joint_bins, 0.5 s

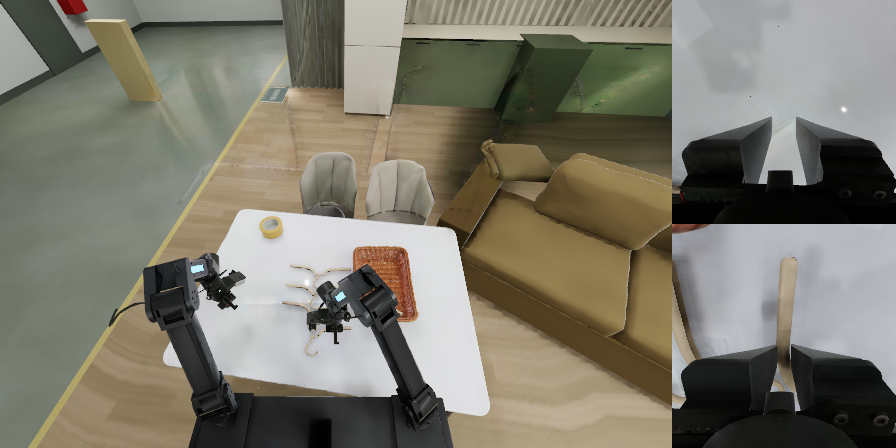R joints 35 135 66 -18 -6 -58, 283 -20 32, -2 13 -99, -100 -6 1, 11. L joints 19 122 71 -38 0 58, 335 374 119, -2 0 -100, 62 78 -1, 21. Camera -90 -53 1052, 66 2 -75, 1 -100 -1

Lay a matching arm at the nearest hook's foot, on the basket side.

130 136 131 133 130 131 0 128 128 128 128 128 128 64
